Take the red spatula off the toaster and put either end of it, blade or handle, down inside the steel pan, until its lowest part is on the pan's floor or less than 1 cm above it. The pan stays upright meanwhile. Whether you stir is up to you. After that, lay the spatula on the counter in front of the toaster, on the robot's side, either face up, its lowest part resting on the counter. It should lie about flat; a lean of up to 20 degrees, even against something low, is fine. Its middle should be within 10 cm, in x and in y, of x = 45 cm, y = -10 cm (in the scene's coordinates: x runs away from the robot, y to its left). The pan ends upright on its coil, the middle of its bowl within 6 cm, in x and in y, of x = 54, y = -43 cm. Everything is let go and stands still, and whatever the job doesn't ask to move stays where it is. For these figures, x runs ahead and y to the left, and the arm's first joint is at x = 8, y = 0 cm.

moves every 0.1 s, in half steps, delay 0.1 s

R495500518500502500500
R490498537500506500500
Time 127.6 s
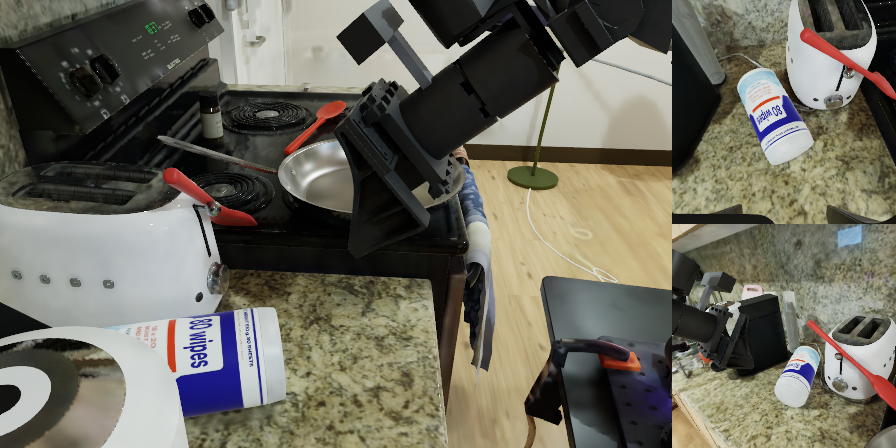C530 R503567357428566519526501597074

R483498563501508498500
R474500579499510497500
R475506570499506497500
R475506567499504497500
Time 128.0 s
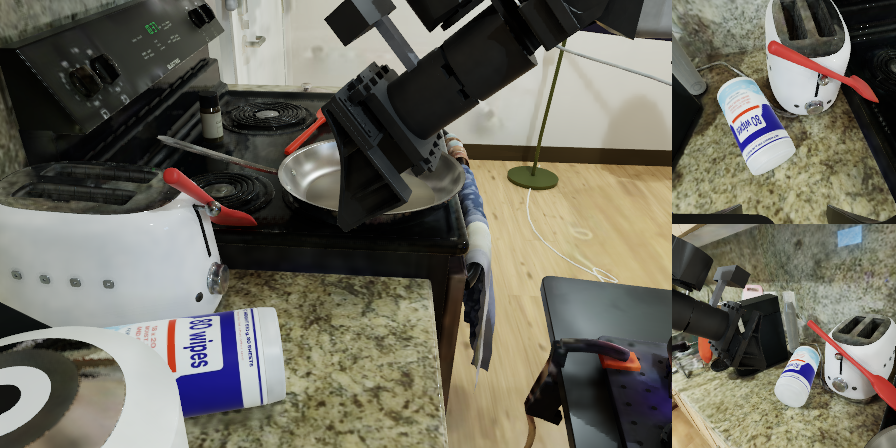C530 R500566367429566525533501594074

R475506570499502497500
R472502579499504497500
R479506558
R481508550499502497500
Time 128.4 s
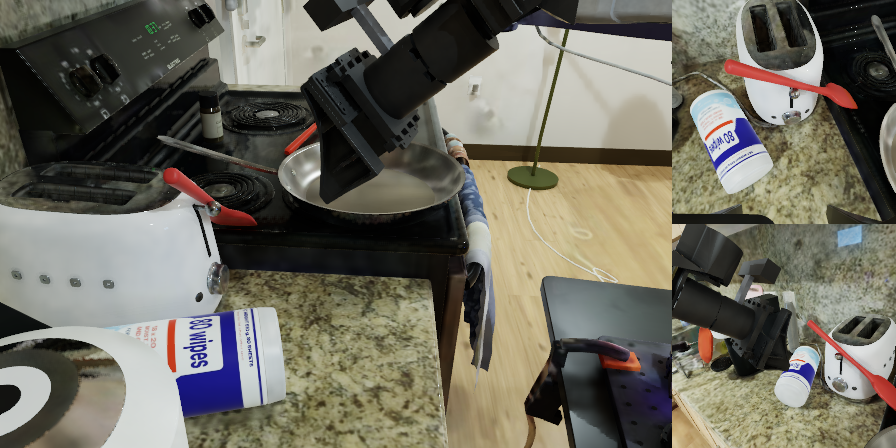C530 R497566379431567529539500592074

R483508544498500496500
R483508548498502496500
R489512543499502494500
R494516532497500493500
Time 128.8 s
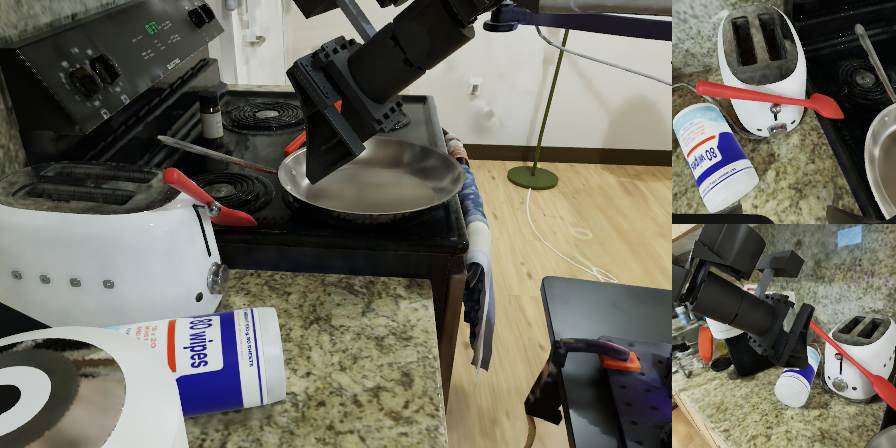C530 R494565387432566531542500591074

R493516524497500493500
R493516524496500495500
R498518521496500492500
R499520516496498492500
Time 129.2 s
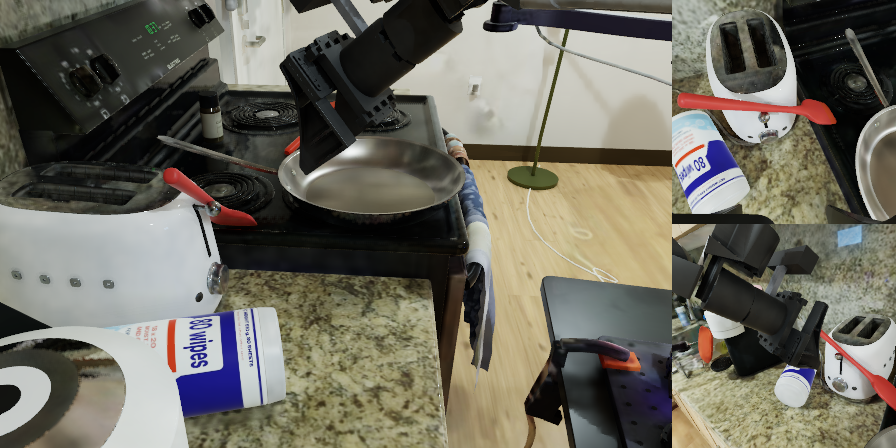C530 R492564392432566533543500590074

R499520516496498492500
R500520514496498492500
R502522511496500492500
R502522508494498491500
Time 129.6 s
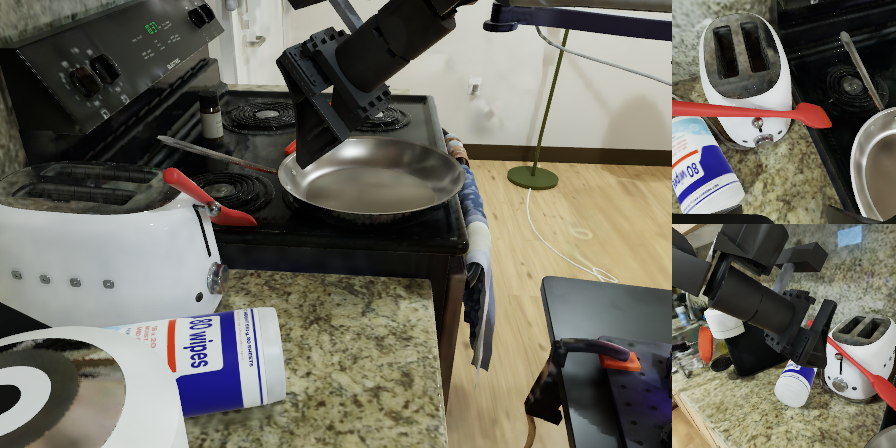C530 R491564395432565534544499590074

R504522505494498491500
R504522505496498492500
R506524502496498492500
R506524499496498492500
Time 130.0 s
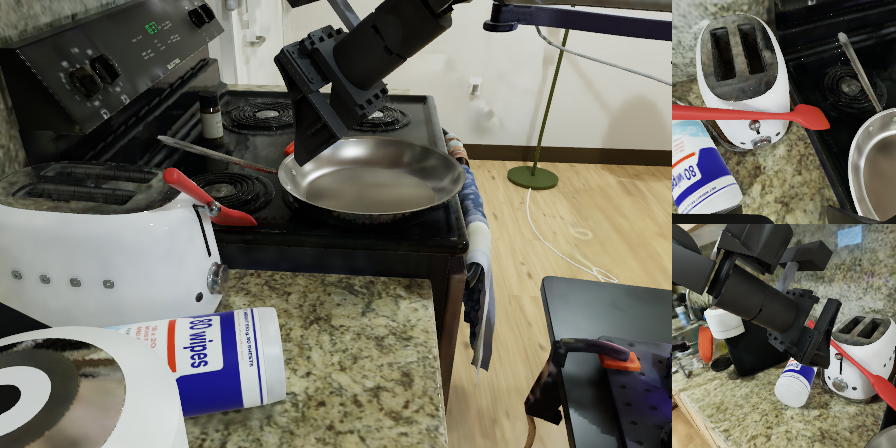C530 R491564396432565534544499590074

R506524499494498494500
R506524499494498494500
R506524499494498494500
R506522499496498492500
R505518496494498494500
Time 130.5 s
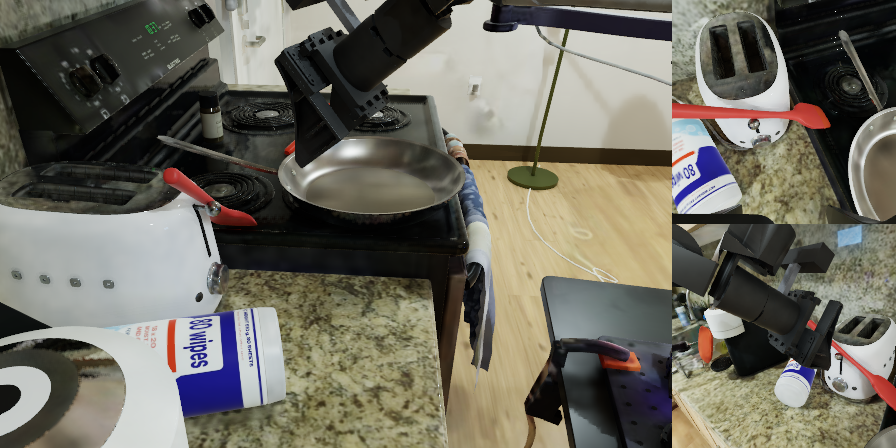C530 R491564396433566533544500590074

R504512498
R501502498
R500498500
hold
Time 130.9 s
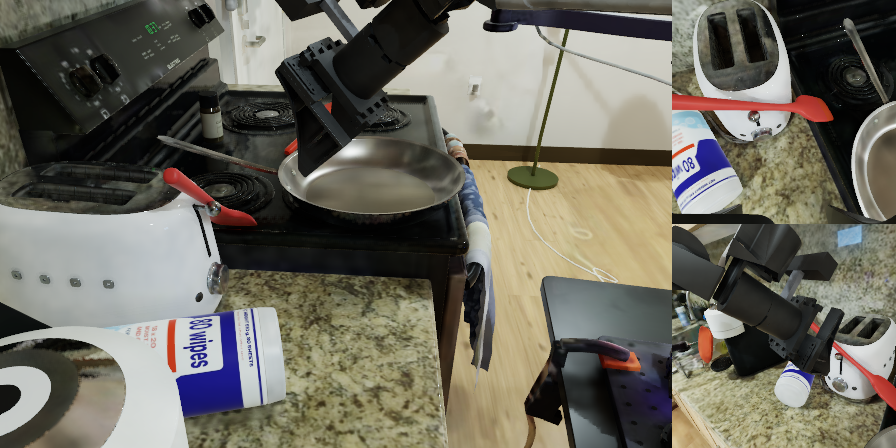C530 R492567396434569531543501590074

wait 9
R514508504502504501500
R526520508502508501500
R549538513500514500500
R566542517502518501500
R556524517505516503500
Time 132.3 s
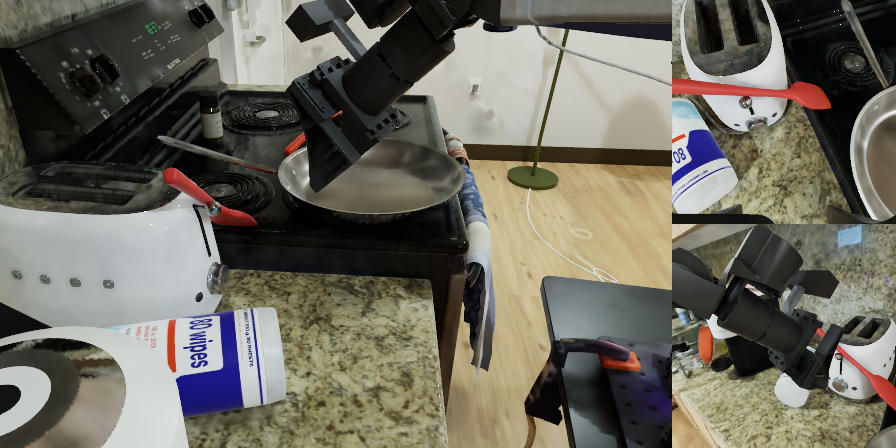C530 R495572396437571531545501589074

R553518521507516507500
R551520524509518508500
R562532526507520507500
R567538525507520504500
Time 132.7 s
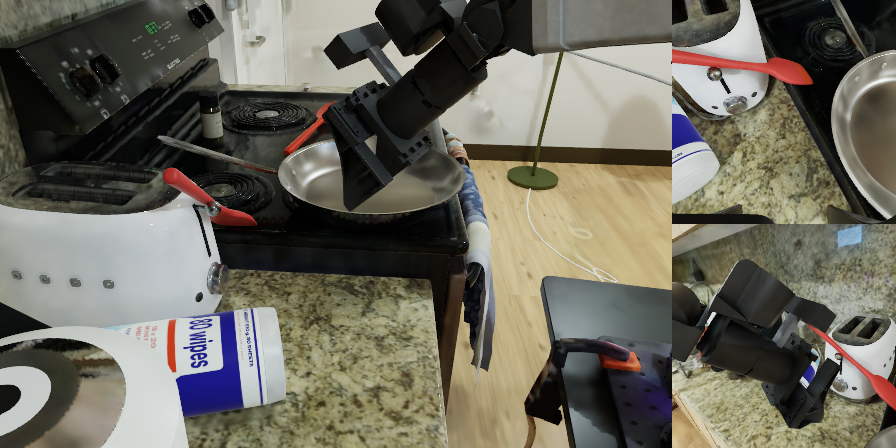C530 R505579398440572535552501586074

R564538526507520504500
R562536526507520504500
R563534527507518504500
R564534530508518503500
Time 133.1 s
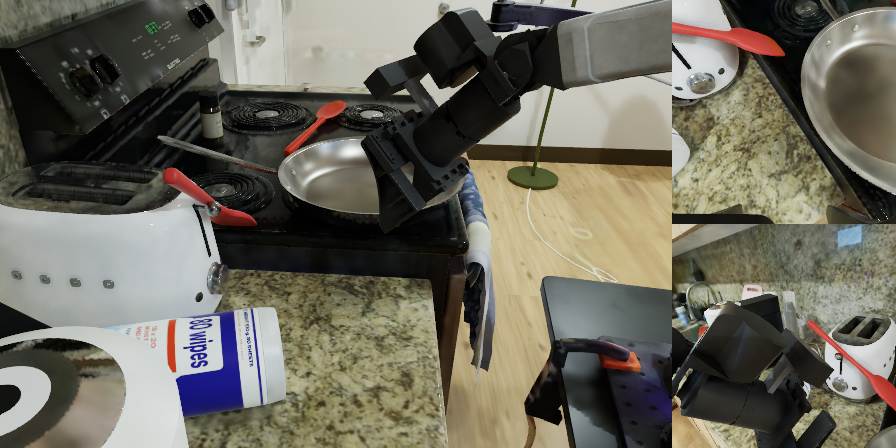C530 R519589401446574541561502579074

R565536528506516502500
R566532531504510501500
R566528534501506498500
R565526536501502496500
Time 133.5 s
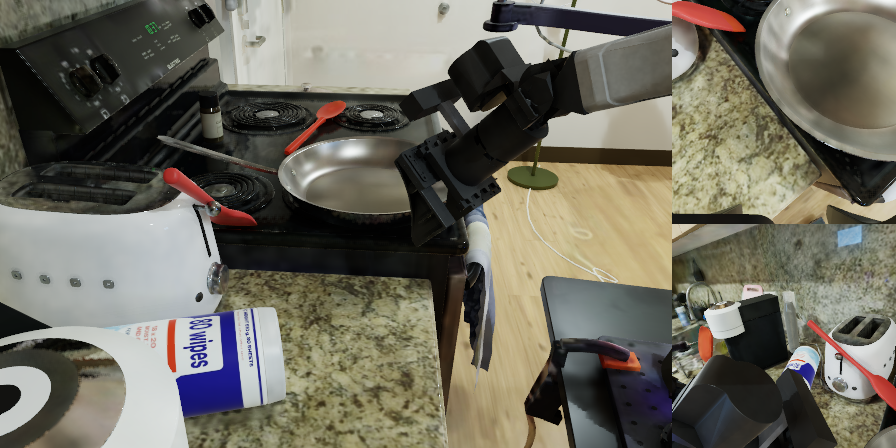C530 R529597405451575545569501573074

R556524546501498496500
R551534553497494493500
R546536561496492495500
R531520576501492498500
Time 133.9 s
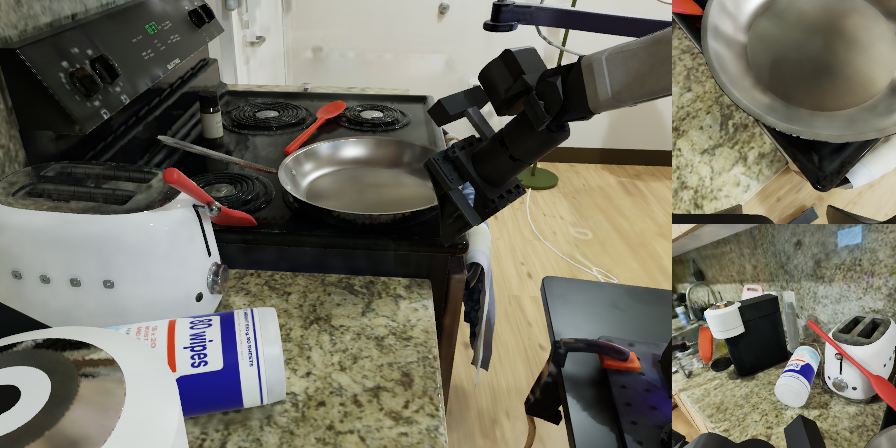C530 R541601412455577545572501570074

R517504580506492502500
R503494564508490503500
R490494556508492503500
R484494549506492502500
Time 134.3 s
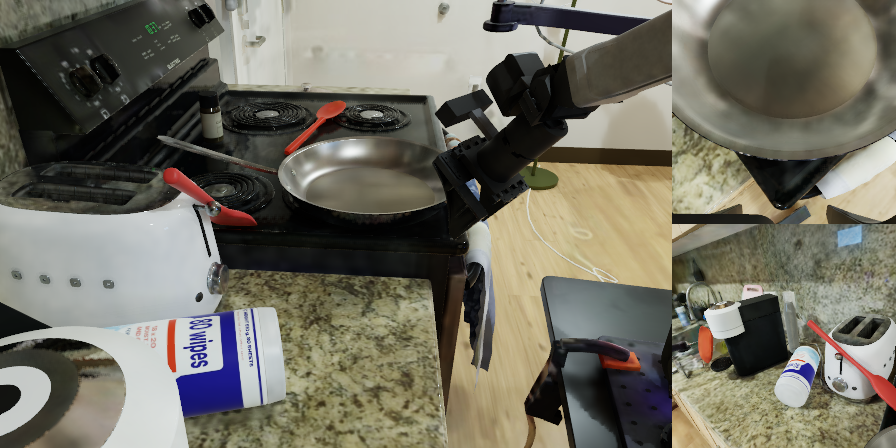C530 R546606424456579542571502570074

R482494541506496502500
R480494537
R480494530
R479494529
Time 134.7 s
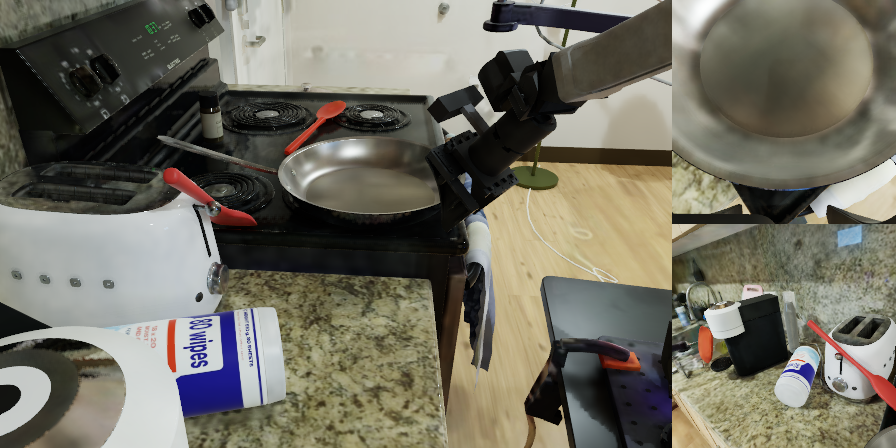C530 R544606429455579542570501571074

R479494525
R481496518
R479496517
R477496516
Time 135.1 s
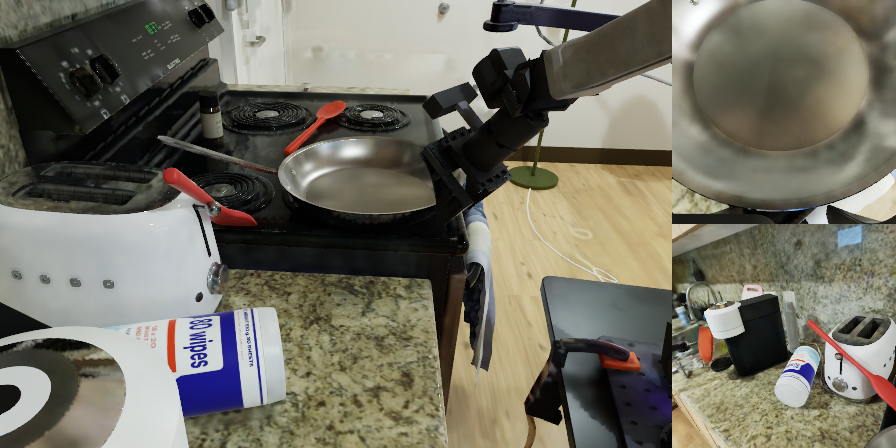C530 R543606432455578543570501572074

R478494519
R479494517
R479494517
R483496515
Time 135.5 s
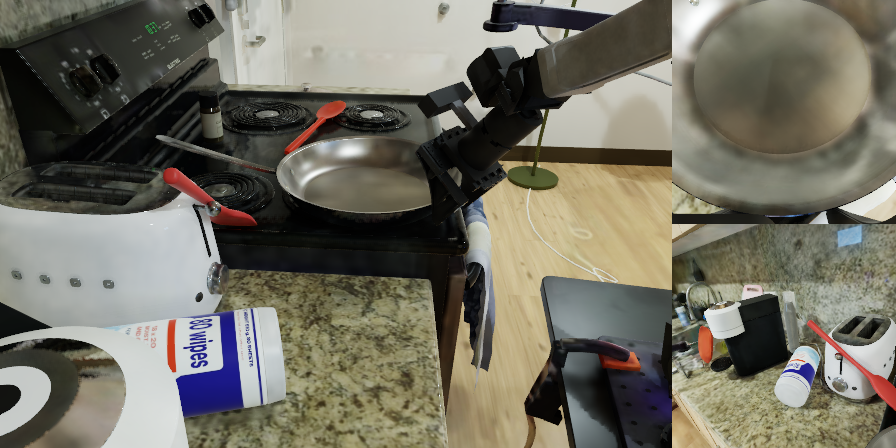C530 R542606433455579542569501572074

R485494512
R485496512
R487494513
R485496512
R488494511
R491496511
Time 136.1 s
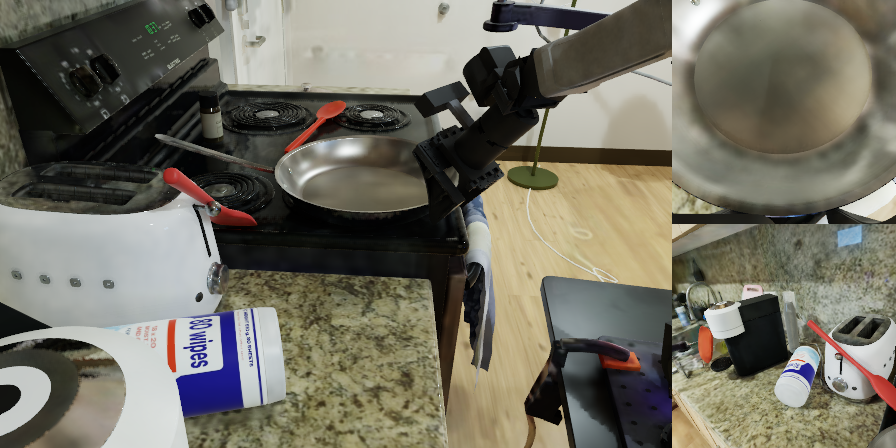C530 R540606434455579542570501572074

R496496509
R499496509
R500496507
R499496504
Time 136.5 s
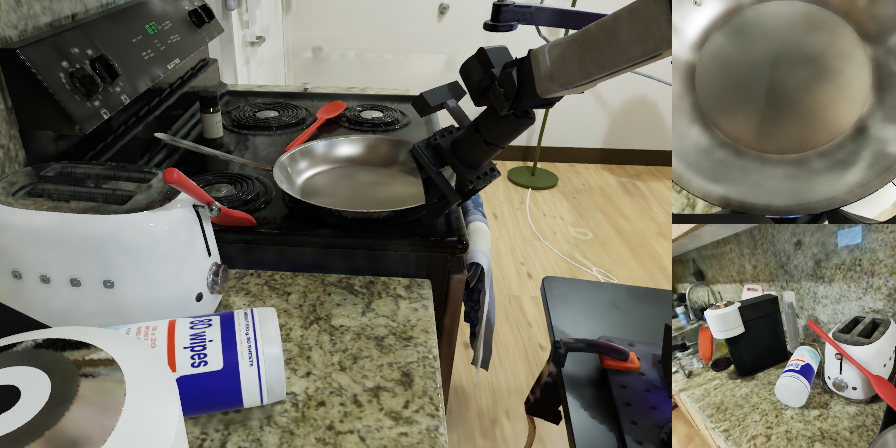C530 R539606434455578543570501572074

R499496504
R501496503
R501496503
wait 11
R505494484
R512492467
R510484437
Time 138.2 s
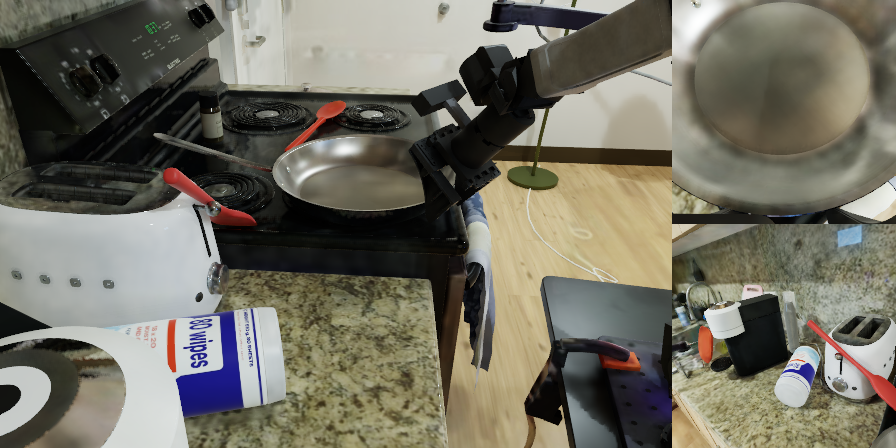C530 R539605435455578544570500571074

R509480410501498503500
R506488403
R488498401492500502500
R478506402492500502500
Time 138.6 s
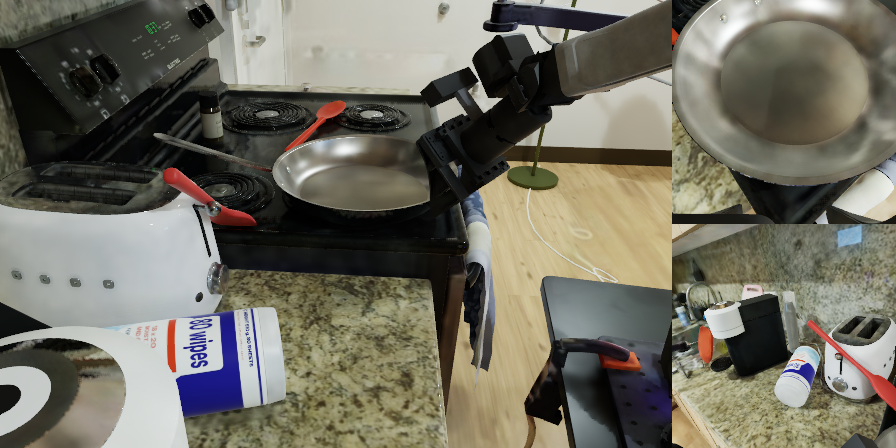C530 R539599429452573548569497572074

R471510392492502502500
R485514414490502501500
R481508423493500500500
R476506427496494499500
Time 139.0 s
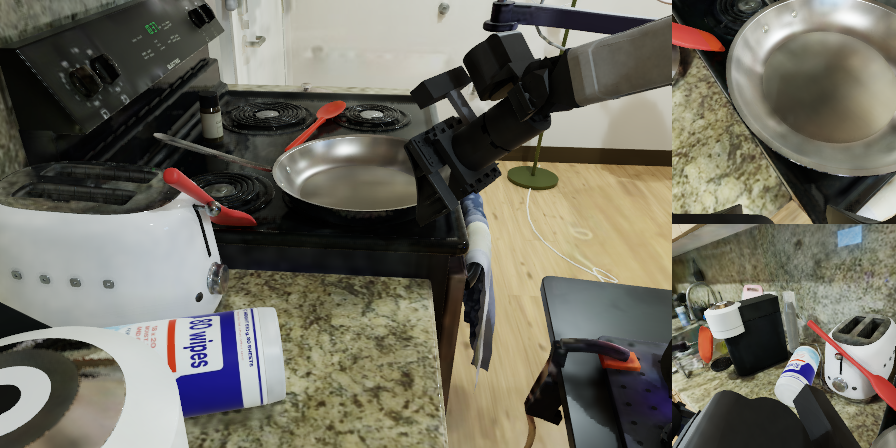C530 R531595417447570549567498574074

R470506415498490499500
R457502416501476498500
R454498431504470498500
R458502451508464496500
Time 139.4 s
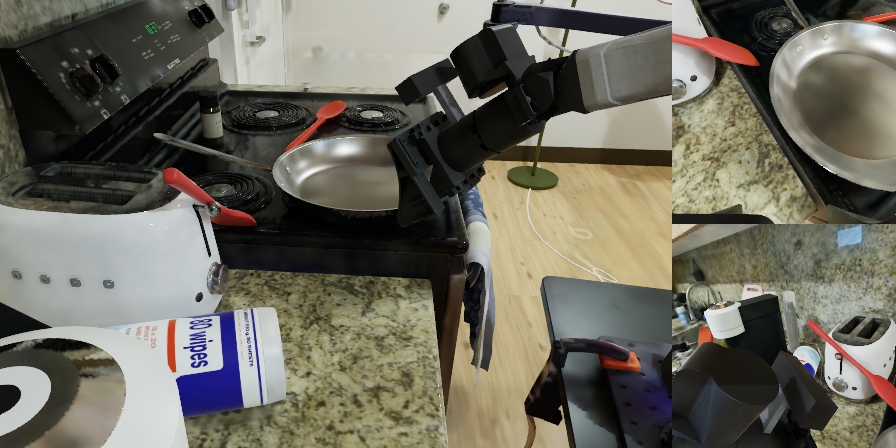C530 R523590409441565548560496580074

R458502458509456494500
R453496462511452495500
R448492466512448496500
R443492467513446494500
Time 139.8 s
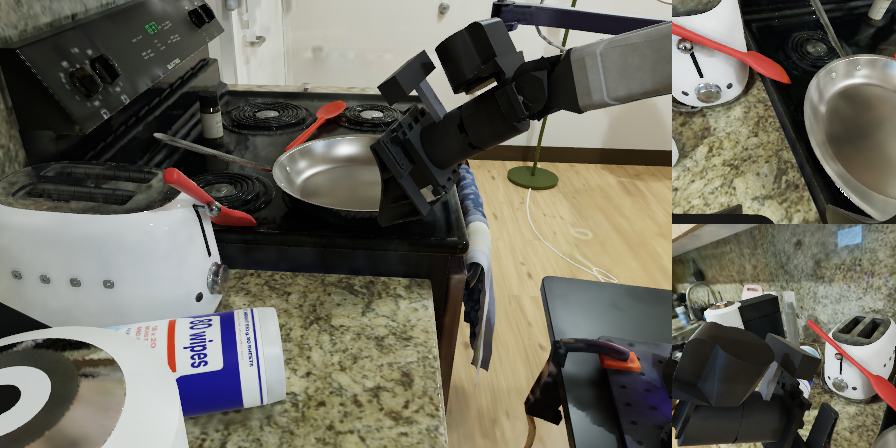C530 R514587405432560542545489589074

R445498464513444494500
R446500462512444493500
R449502461512444493500
R449502461512444493500
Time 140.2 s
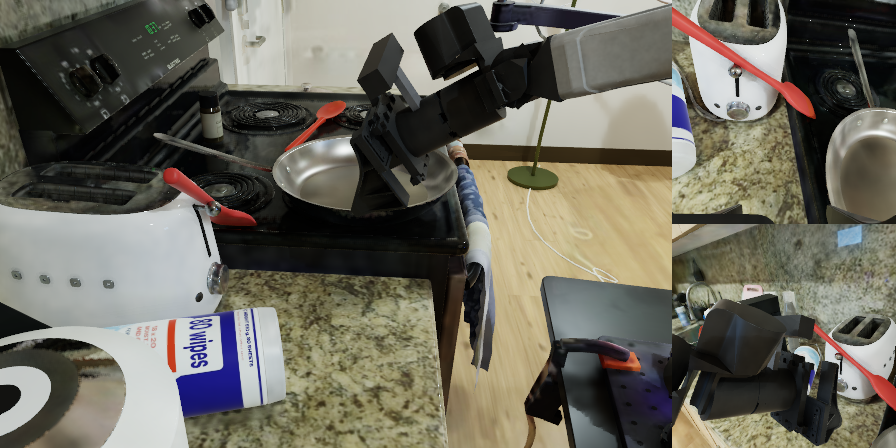C530 R504581404422555530522479595074

R448504459513444492500
R450506455511444491500
R453510455509444489500
R456514454509444489500
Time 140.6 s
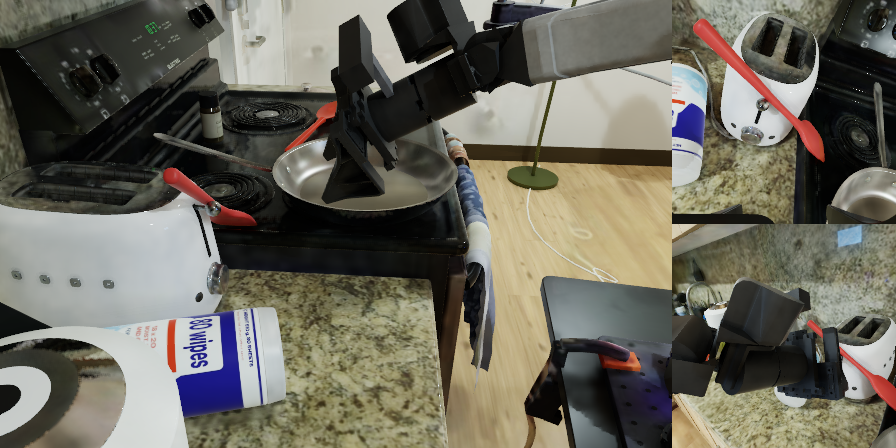C530 R494576403415550518502468595074

R459516454509444487500
R458518451509444487500
R459518449509442487500
R460518448509442487500
